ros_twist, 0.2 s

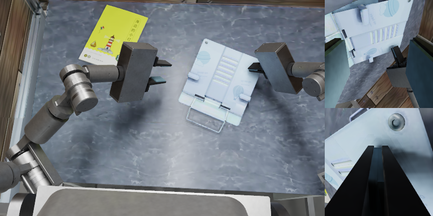R 521 -284 80, 42 44 -79, -54 -58 -61, 0. L 443 8 175, 36 -70 -62, 67 -27 69, 44. Camera 62 -11 957, 33 2 -94, 5 -100 0

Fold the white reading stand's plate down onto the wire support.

right_twist: {linear: {x: 0.017, y: -0.009, z: -0.038}, angular: {x: -0.01, y: 0.01, z: -0.05}}
right_gripper: {position: 0.000}
left_twist: {linear: {x: 0.000, y: 0.000, z: 0.000}, angular: {x: 0.00, y: 0.00, z: 0.00}}
left_gripper: {position: 0.044}
